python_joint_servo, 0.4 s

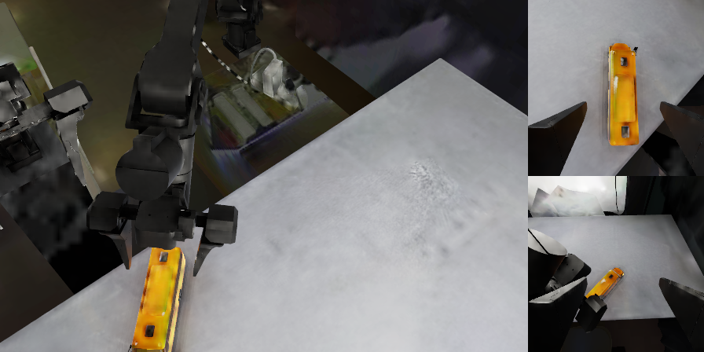R joints 1 71 74 -45 1 1, 354 -249 284, 75 -1 -66, -1 -100 0, 86. L joints -45 133 117 -42 4 -8, 401 -165 98, 32 -42 -85, -64 -76 13, 86. Camera 718 -232 709, -47 35 -81, 60 80 0
right.servo_j([0.012, 1.233, 1.299, -0.783, 0.016, 0.017])
right.gripper.move(0.086)
left.servo_j([-0.781, 2.319, 2.041, -0.739, 0.068, -0.135])
left.gripper.move(0.086)

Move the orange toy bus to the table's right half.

finish()
